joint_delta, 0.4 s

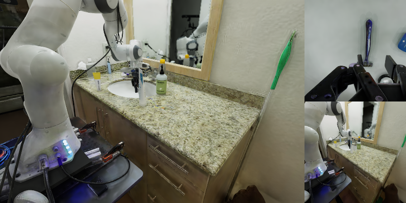R joints 11 36 10 -105 -15 132 38, 581 195 -32, -8 -13 -99, 14 98 -14, 42. Camera -82 -566 382, 66 61 -44, 69 -73 1

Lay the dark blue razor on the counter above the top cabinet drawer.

R503511497504495509505501
